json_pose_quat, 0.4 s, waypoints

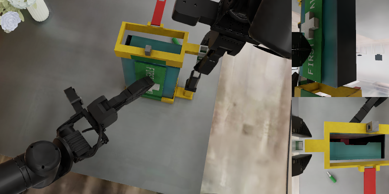R 486 -92 261, 7 17 -98, 94 -34 1, 38. L 473 42 180, 51 -86 -9, 4 -8 100, 0. Camera 197 81 901, 31 -4 -95, -12 -99 0
{"right": {"position": [0.486, -0.092, 0.261], "rotation": [0.047, -0.816, -0.571, -0.077], "gripper": 0.038}, "left": {"position": [0.473, 0.042, 0.180], "rotation": [0.651, 0.712, 0.193, 0.180], "gripper": 0.000}}

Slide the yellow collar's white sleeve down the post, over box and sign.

{"right": {"position": [0.486, -0.090, 0.262], "rotation": [0.047, -0.815, -0.573, -0.079]}, "left": {"position": [0.475, 0.039, 0.180]}}
